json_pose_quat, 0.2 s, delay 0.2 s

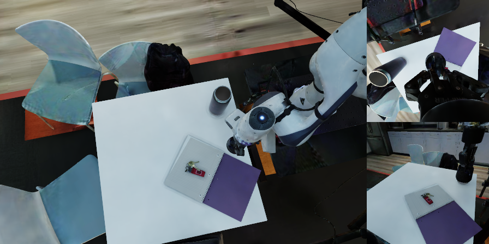R 375 112 243, -1 1 -100, 32 95 0, 23. Camera 633 247 1244, -6 -26 -96, -97 23 0
{"arm": {"position": [0.375, 0.112, 0.243], "rotation": [0.005, -0.161, -0.987, -0.003], "gripper": 0.023}}

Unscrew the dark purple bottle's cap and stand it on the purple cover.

{"arm": {"position": [0.388, 0.166, 0.195], "rotation": [0.000, -0.167, -0.986, -0.002], "gripper": 0.000}}
